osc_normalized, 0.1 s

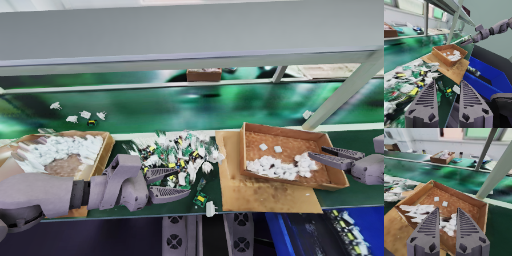R 468 -380 154, 66 26 -70, 36 -93 0, 55. L 350 121 172, 28 -78 -57, -82 -50 29, 77. Camera 212 67 646, 60 3 -80, 2 -100 -2

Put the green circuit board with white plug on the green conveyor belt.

[0.000, 0.000, 0.000, 0.000, 0.000, 0.000, 0.06, 0.011, -0.026, -0.006, 0.083, -0.058, -0.159, -0.30]
